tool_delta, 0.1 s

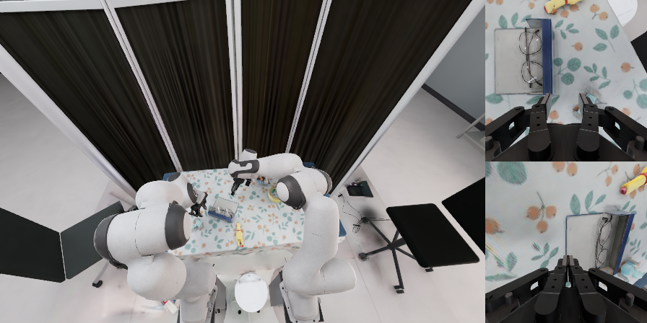R -79 1063 607, -35 88 -33, -31 -44 -84, 1. L -254 1024 461, 25 96 -10, -37 0 -93, 40. Camera 1133, -1 77 64, 100 2 0

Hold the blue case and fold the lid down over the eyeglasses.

R501505494498498498499 L509471519501508500500
